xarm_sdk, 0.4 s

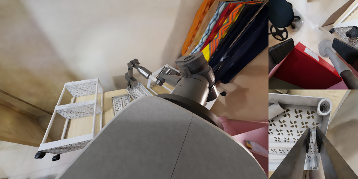R 490 -591 32, -1 0 -100, 97 -26 -1, 12. L 489 419 280, 5 -1 -100, 1 -100 1, 94. Base. Head -53 52. Camera 36 -49 843, 39 -51 -77, -80 -60 0
right.set_servo_cartesian([489.7, -591.2, 31.9, -179.5, 0.1, 74.9])
right.set_gripper_position(111)
left.set_servo_cartesian([488.7, 419.5, 279.5, 179.4, -2.7, 0.5])
left.set_gripper_position(848)
base.move(0.0, 0.0, 0.0)
head.move(-53.4, 51.5)

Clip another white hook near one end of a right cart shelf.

right.set_servo_cartesian([488.1, -608.7, 32.6, -179.6, 0.2, 75.2])
right.set_gripper_position(106)
left.set_servo_cartesian([488.6, 419.5, 279.5, 179.3, -2.7, 0.5])
head.move(-53.3, 51.6)
